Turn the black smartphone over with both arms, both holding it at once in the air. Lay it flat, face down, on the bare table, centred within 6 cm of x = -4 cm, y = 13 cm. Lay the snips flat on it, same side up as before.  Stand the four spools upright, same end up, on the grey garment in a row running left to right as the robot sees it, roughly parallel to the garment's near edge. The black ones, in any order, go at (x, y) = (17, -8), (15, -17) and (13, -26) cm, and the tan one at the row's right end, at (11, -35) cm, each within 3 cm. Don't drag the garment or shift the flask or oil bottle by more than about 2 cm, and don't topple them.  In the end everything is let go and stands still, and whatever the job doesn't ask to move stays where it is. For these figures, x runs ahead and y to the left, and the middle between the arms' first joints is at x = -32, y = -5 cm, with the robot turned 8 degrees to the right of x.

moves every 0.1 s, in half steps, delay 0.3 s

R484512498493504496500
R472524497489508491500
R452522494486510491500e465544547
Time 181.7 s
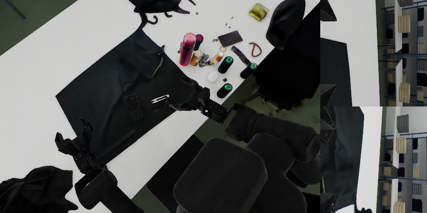C575 R510692328423526558559498580108e624670236 L394698288444529577581499559109e487691177

R445528492483512488500e450554557
R438524490483510488500
R438524493482512490500
R436526495482512490500e399550534
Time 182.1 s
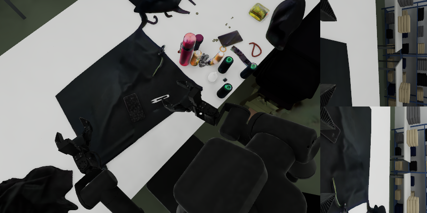C575 R504701328432541560566500575108e616677241 L394698288444529577581499559109e487691177

R438528493482512490500e398540535
R439528498483512488495
R439530495482512490495
R441530496483512488495
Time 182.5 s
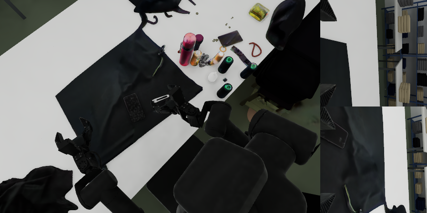C575 R493709326443556560574503567108e598687248 L394698288444529577581499559109e487691177

R443534499483514486500e428508578
R441534499483512486500
R443534502483512486500
R443534496482512487500e432490568
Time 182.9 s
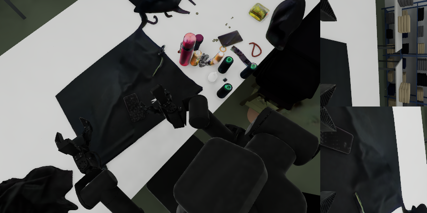C575 R482716324455569556581505558103e581690258 L394698288444529577581499559109e487691177

R443536496482512487500
R446536499483512486500
R445536495482512487500e432472563
R466518499492506491500e464480552
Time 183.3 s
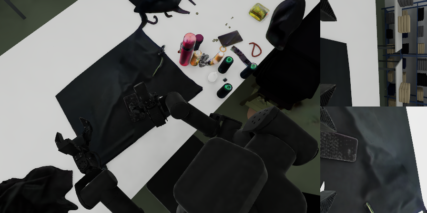C575 R473724323467580550586504551103e568689270 L394698288444529577581499559109e487691177

R476518504494504491500
R473528498492506491500
R470528495490508493500
R483514500494504494500
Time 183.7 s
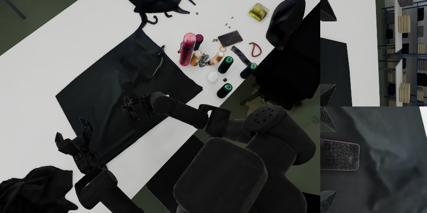C575 R464731322478587543590501544103e557685280 L394698288444529577581499559109e487691177

R492512500
R494518500e504492530
R496520499e506490535
R500516506501500499500
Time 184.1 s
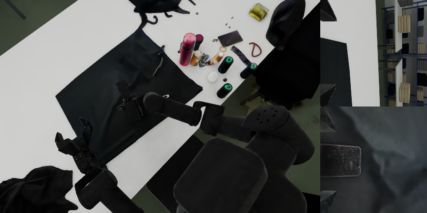C575 R461735322482590540592500540103e552682283 L394698288444529577581499559109e487691177

R497514500
R499514501
R499514501499500499500e500488528
R497512500e501484535
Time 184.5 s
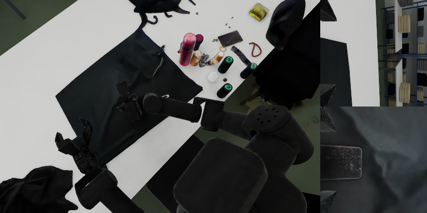C575 R460738322482590539592501540103e553681287 L394698288444529577581499559109e487691177

R501504507
hold
hold
hold
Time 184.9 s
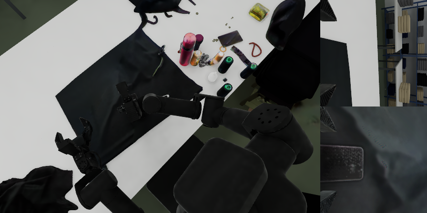C575 R459741321483591538592501540103e553680291 L394698288444529577581499559109e487691177

hold
R499506501501502499500
R499512501
R499512499
R499512499e501490518
R499514499500502500500e500488523
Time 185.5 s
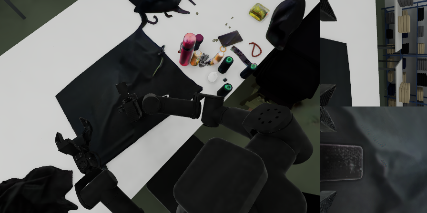C575 R459742322484591539592500539103e553679292 L394698288444529577581499559109e487691177

R503512506
R500512503
R500516500
R500514500
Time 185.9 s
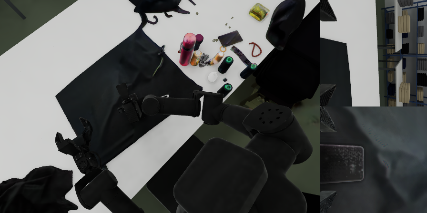C575 R459744322484591539592500538103e552678293 L394698288444529577581499559109e487691177

R500512497e497490517
R499514499e498488521
R501512507
R501512501
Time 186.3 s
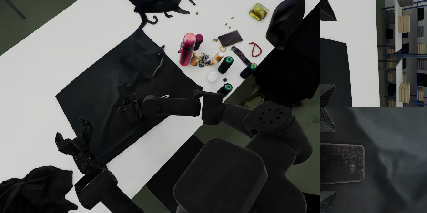C575 R459747321484591538593501538103e552678294 L394698288444529577581499559109e487691177

R501514501
R501514501
R501514499e497492511
R500514497e496490513
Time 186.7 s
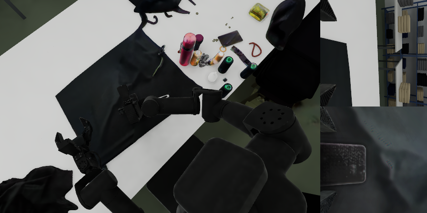C575 R459749322484591539592500538103e552676296 L394698288444529577581499559109e487691177

R501512504
R500512503
R500514500
R500512500
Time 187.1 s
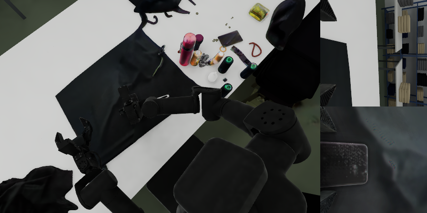C575 R459752322484591539592500538103e551676297 L394698288444529577581499559109e487691177

R500500500
R500500500500500500495
R500502500500500500495
hold
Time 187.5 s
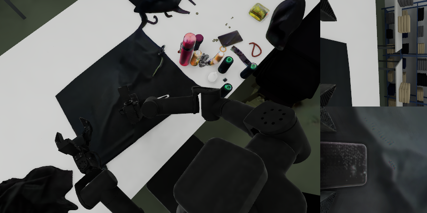C575 R459753322484590539592500538104e551675297 L394698288444529577581499559109e487691177

R503498497
R504492496
R503488494500500500490
R503488494500500500491
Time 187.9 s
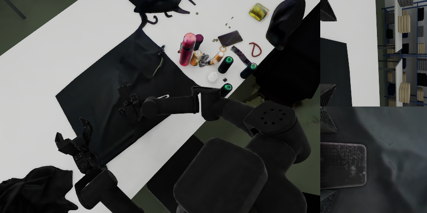C575 R458752322483590540592500538101e551675297 L394698288444529577581499559109e487691177

R503492497500500500487e503492514
R503494497500500500491e503490517
R500494503501500499460
R499498501500500500460
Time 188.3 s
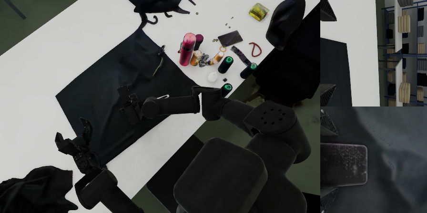C575 R459751321484591539593501538090e552675298 L394698288444529577581499559109e487691177

R500500500500500500460
R501502499500500500460
R500502500500500500460
hold
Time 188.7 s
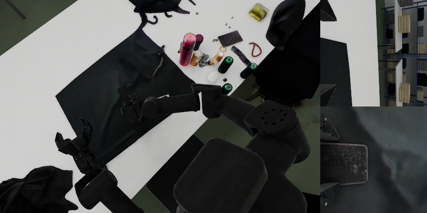C575 R459750321484590539593500538079e552674300 L394698288444529577581499559109e487691177

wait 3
R501472499 L514502495503504489500
R501442499 L528506489506508480500
R495430489491496517490 L536506482509508475500e496496470
R490434479483494528490 L543510481509510469500e491494464
R502456476483494528490 L541510477508510468500
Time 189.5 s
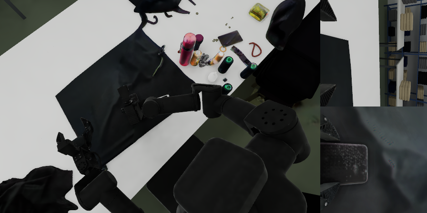C575 R460745320485591539592499538079e555674301 L397699287448531580582492556109e487690176

R499466473483494528490 L543508478509510466500
R503474472480494528490e563500517 L543508478510510468500e496496473
R502472473481494529490e563500514 L541508477509510469500e489494466
R505474476483494528490 L539516474506510469500
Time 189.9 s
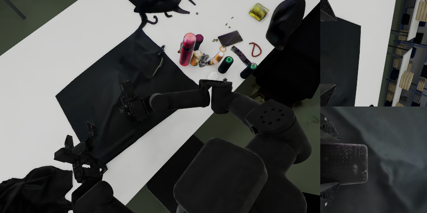C575 R458736315467590528589520541079e563675305 L406701284462536585582471549109e487690172

R503476472481494527490 L541514477509510466500
R505476473481496527490 L543512478509510466500
R502474473483494528490 L541512479509510466500e491492473
R503476472481494527490 L543510481510510468500e486490466
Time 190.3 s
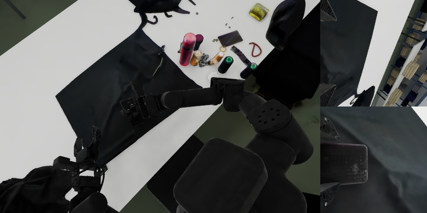C575 R458731308445583511579546541079e578675306 L417702280481536591575445538109e487689167

R505476473481494527490 L539518474508510468500
R503476475483494528490 L546516478509512466500
R505478473481494527490 L541512479509510466500
R503476472481494527490 L544512480509510466500e486488466
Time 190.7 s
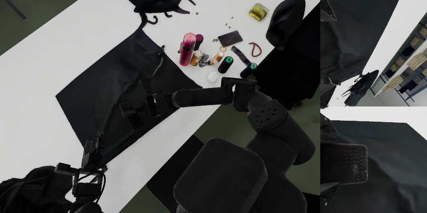C575 R458726302429570497565567536079e588675306 L427704277497532595562426527109e486688164

R502476473481494527490 L544512480509512466500e480484456
R503476472481494527490 L547524477505512468500
R505478476481494527490e524506482 L551516481508512465500
R503480475481494527490e520508481 L548512481509512466500e486488474
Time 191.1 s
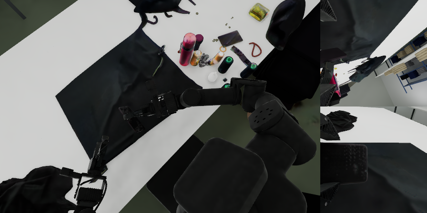C575 R458720295416553485547583528079e596674304 L436705273512523597543411516109e485687160

R502478476481496527490 L547512482509512466500e481484469
R502478473481494527490 L554518484506514466500
R502478473481494527490 L561516488508512465500
R500480475483494525490 L557510504508508473500
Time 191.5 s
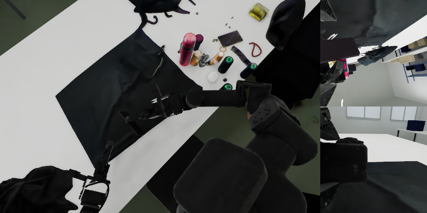C575 R459716289409532474528594518079e600675301 L446707269525511596521402506109e483685156

R498484474485494522490 L548508515503506483500e501498496
R498488480488496517490 L541502516503506489500e494496491
R497492489494498508490 L525508506500504494500
R492492489496500504490 L518504510
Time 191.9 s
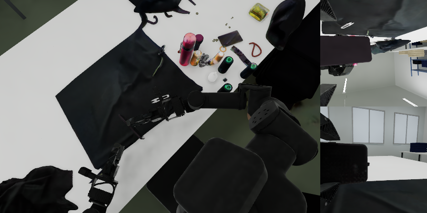C575 R459712283406510467509599506079e600676299 L457708270532501595503400500109e483685155

R489490486496500504490 L514500514
R489490483497498506490 L517498514
R490492487497498506490 L515496513e501498496
R490492490497500506490 L514498512e500498494
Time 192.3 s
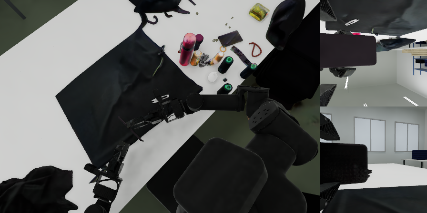C575 R458711281406505466505600503079e599678298 L461710272534500594500400500109e483685155

R490490490 L514502509
R490492490499498504490 L513500510
R493492490497498506490 L513500510
R493492496 L508498506
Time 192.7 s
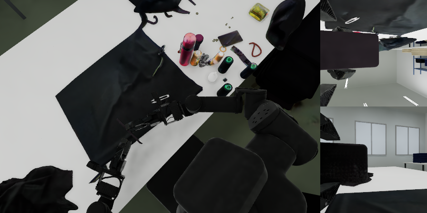C575 R457710279406502466502600501079e597679297 L463709274534500594500400500109e484685155

R496494499 L504500501
R497494500
R497492500
R497492500
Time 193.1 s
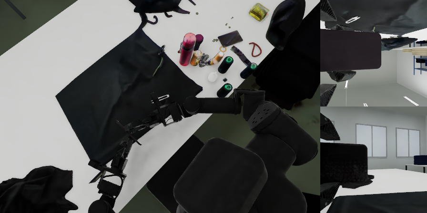C575 R456710277406500465500600500079e596679296 L465709275534500594500400500109e484685156

R497494500
R497494500
hold
hold
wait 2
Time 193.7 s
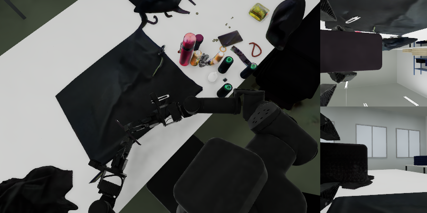C575 R456710277406500465500600500079e596680296 L465709275534500594500400500109e485685156

L500500500500500500460
L500500500500500500460
L500500500500500500460
L500500500500500500460
L500498500501500499460
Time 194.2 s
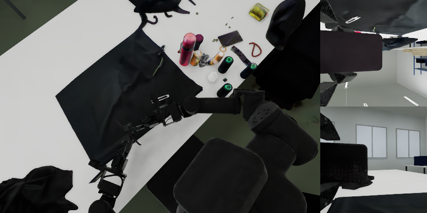C575 R456709277406500465500600500079e596680296 L465709275534500594500400500095e485685156

L500498500501500499460
L500498500500500500460
hold
hold
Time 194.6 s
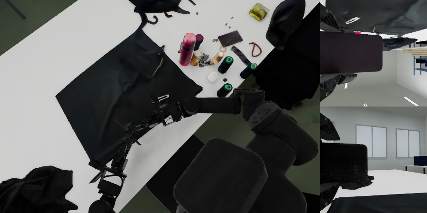C575 R455709277406500465500600500079e596680296 L465710275534500594500400500079e485685156

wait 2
R501502499501500499526
R501502499501500499526
R503502500499500499524
R501506501499500499512
R501504501
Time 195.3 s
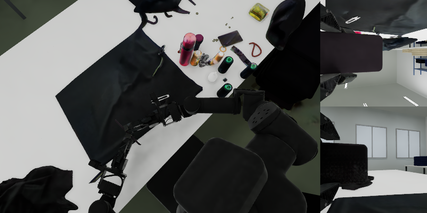C575 R455709277406499465499600500092e596680296 L465709275534500594500400500079e485685156

hold
hold
hold
R514500514 L486502486501502501490
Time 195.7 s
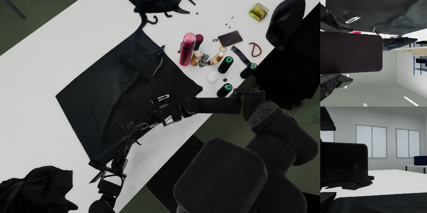C575 R456709277406500465500600500105e597679297 L465709275534500594500400500079e484685155

R526500527 L474504470500502503490
R537504542506498500500 L471516464497508517490
R543504545510496499500 L482520464498518530490
R542512549521492496494 L492518469497522534490
R536514546528486495494 L498516474498522532490
R530514543531484495491 L499518476498520532490
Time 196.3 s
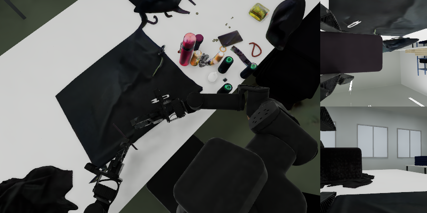C575 R463710284407501463501600503105e600675301 L461712268540504591511401500079e478682152

R526516541533484496494 L499520476498520532490
R523518536531484495493 L500518475498522532490
R523518533531484495495 L500518475498522532490
R523516533533484496493 L499518476498522532490
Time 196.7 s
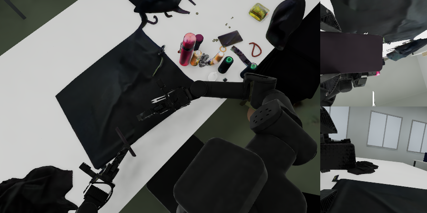C575 R470713292412514455502597525097e602669308 L461716262551517584533406498079e469677149

R523516533531484495495 L500520475497520531490
R524516530530484496492e497482517 L499518476498520532490
R522514531530484496494e498484516 L500520475498522532490
R521514530530484496492 L502520473497522531490
